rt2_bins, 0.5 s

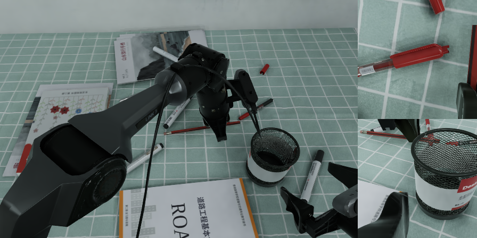R 235 -187 107, 83 39 -39, 43 -90 0, 100. L 416 -50 37, 16 -20 -97, -98 -15 -13, 7. Camera 20 35 563, 62 1 -79, -1 -100 -2

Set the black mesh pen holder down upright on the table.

0 128 128 128 128 128 128 0 118 117 171 105 86 157 255
